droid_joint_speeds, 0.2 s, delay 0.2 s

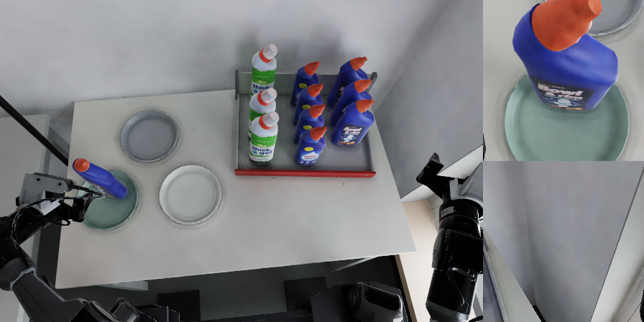R joints -24 48 -56 -12 41 12, 229 -431 345, 76 -46 -46, -52 -86 0, 93. L joints 47 74 -53 -50 64 83, 285 395 207, 64 -19 -75, -28 -96 0, 93. Camera 18 12 974, 39 -3 -92, -8 -100 0

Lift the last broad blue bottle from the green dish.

[0.00, 0.00, 0.00, 0.00, 0.00, 0.00, 0.00, -0.21, 0.22, -0.12, -0.04, -0.10, 0.05, 0.00]
